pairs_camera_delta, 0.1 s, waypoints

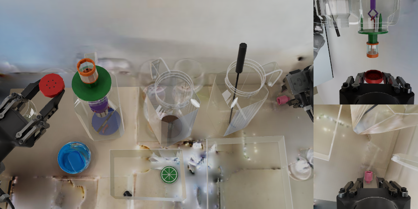R 344 -21 1001, -1 17 99, -32 -94 16, 32. L -192 -32 692, 67 -74 5, -72 -64 28, 43. Camera 962, 0 -40 -92

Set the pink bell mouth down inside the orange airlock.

R: position x=+2 y=+8 z=+34 rotation rx=-1.1 ry=+1.1 rz=+2.3 grip=-2 | L: position x=-1 y=-1 z=+0 rotation rx=+0.4 ry=-0.2 rz=+0.2 grip=-14
